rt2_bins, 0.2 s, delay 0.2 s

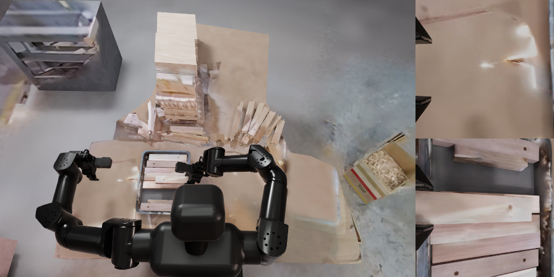R 386 81 88, 0 46 -89, 100 1 0, 42. L 393 560 132, -1 -5 -100, -100 1 1, 64. Camera -89 -27 1428, 48 0 -88, 2 -100 1

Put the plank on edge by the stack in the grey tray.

0 123 136 127 128 128 127 190 128 128 128 128 128 128 101
